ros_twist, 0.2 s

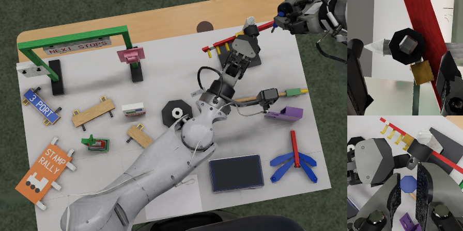R 539 -257 319, 36 57 -74, 61 -74 -28, 12. L 526 -204 208, 77 -64 4, 0 -7 -100, 56. Camera 225 27 1186, 17 -3 -99, -17 -98 0

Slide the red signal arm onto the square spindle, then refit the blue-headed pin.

right_twist: {linear: {x: 0.000, y: 0.000, z: 0.000}, angular: {x: 0.00, y: 0.00, z: 0.00}}
right_gripper: {position: 0.000}
left_twist: {linear: {x: -0.030, y: 0.027, z: -0.004}, angular: {x: 0.02, y: 0.00, z: 0.03}}
left_gripper: {position: 0.066}
